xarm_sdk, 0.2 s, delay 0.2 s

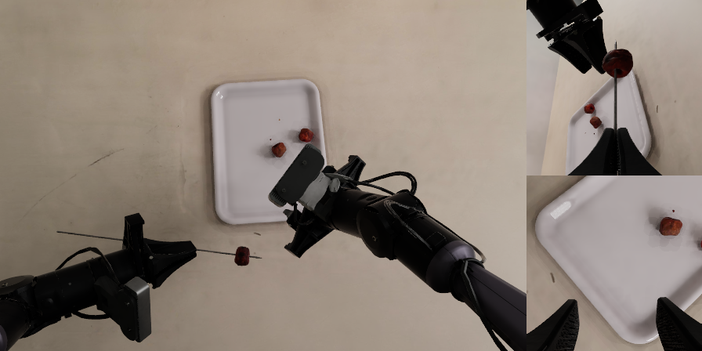R 297 -50 98, 33 38 -87, 81 -58 5, 53. L 210 118 134, 37 -84 -39, -63 8 -77, 2. Camera 92 8 883, 29 0 -96, 1 -100 0
right.set_servo_cartesian([296.5, -50.3, 98.4, 176.6, -29.7, 56.0])
right.set_gripper_position(448)
left.set_servo_cartesian([209.6, 118.5, 134.4, -117.1, -30.3, -141.6])
left.set_gripper_position(13)

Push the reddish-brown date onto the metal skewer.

right.set_servo_cartesian([369.3, -44.9, 79.0, 172.1, -44.3, 49.1])
right.set_gripper_position(379)
left.set_servo_cartesian([209.7, 118.2, 134.4, -117.1, -30.2, -141.7])
left.set_gripper_position(0)
